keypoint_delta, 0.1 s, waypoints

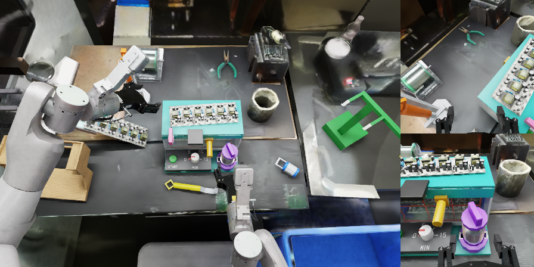R 114 767 239, -3 43 90, 100 0 3, 61. L -125 652 406, 48 67 56, 69 10 -71, 70. Camera 865, 3 91 41, 100 -3 0

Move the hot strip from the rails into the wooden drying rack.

R499499502506499501497498500 L571479529463542419509544452
